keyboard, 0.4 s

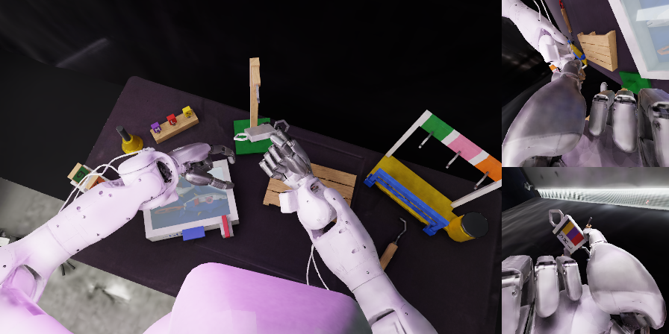R 37 763 347, -66 -71 24, 36 -58 -73, 45, tips -55 -67 198, -52 -123 198, -27 -77 97, -7 -80 91, 11 -88 81. L -57 874 293, 72 66 -23, 1 33 94, 63, tips -57 59 196, -55 132 197, -27 77 97, -6 80 92, 12 87 83. Camera 1032, 0 94 34, 100 0 0

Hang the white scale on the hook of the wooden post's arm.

R> d3 r18 w7 k12 q5 j15 x45 L> z3
